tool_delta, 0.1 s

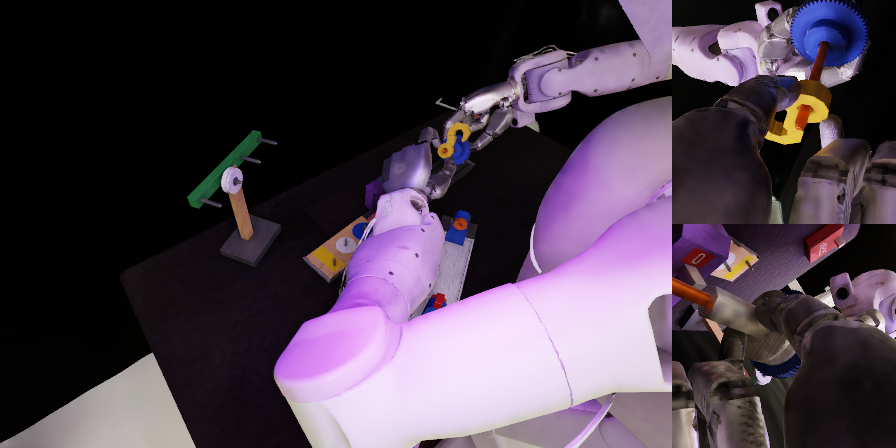R 261 508 665, -37 77 -52, 80 -1 -60, 14, tips -52 -84 193, -48 -103 193, -28 -77 100, -9 -79 93, 10 -87 83. L 200 460 587, 62 37 69, -56 -41 72, 25, tips -48 80 195, -48 114 196, -23 75 103, -3 77 97, 16 85 87. Camera 703, 0 75 66, 100 1 0

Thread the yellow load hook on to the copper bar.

R500500500500500500486t500500500i500500500l500500500 L501500504500500500475i500500500l500500500
